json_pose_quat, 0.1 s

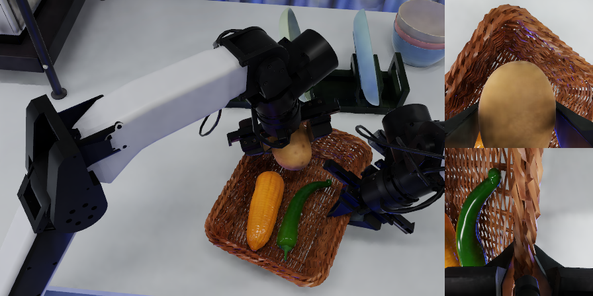R 244 -170 77, 4 48 -87, -33 -82 -47, 9. L 335 -88 136, 25 -23 -94, 22 -93 29, 60. Camera -111 -32 711, 59 7 -80, 11 -99 -1
{"right": {"position": [0.244, -0.170, 0.077], "rotation": [0.250, -0.953, 0.168, 0.022], "gripper": 0.009}, "left": {"position": [0.335, -0.088, 0.136], "rotation": [0.134, 0.976, 0.127, 0.111], "gripper": 0.060}}

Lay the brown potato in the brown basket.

{"right": {"rotation": [0.249, -0.954, 0.168, 0.022], "gripper": 0.000}, "left": {"position": [0.343, -0.105, 0.098], "rotation": [0.140, 0.981, 0.082, 0.111], "gripper": 0.020}}
